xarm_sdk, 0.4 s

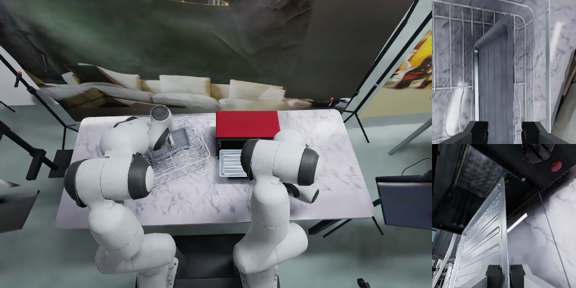R 382 -288 85, 62 64 -46, -3 -56 -83, 8. L 565 188 190, 27 11 -96, 89 34 29, 28. Camera -113 -40 1241, 50 -2 -87, -4 -100 0
right.set_servo_cartesian([382.3, -287.7, 84.6, -119.0, -19.1, -33.6])
right.set_gripper_position(91)
left.set_servo_cartesian([565.2, 188.4, 189.7, 163.0, -0.3, 111.0])
left.set_gripper_position(307)

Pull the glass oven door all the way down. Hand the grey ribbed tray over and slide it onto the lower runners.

right.set_servo_cartesian([396.4, -292.2, 82.5, -118.8, -18.0, -33.6])
right.set_gripper_position(0)
left.set_gripper_position(331)
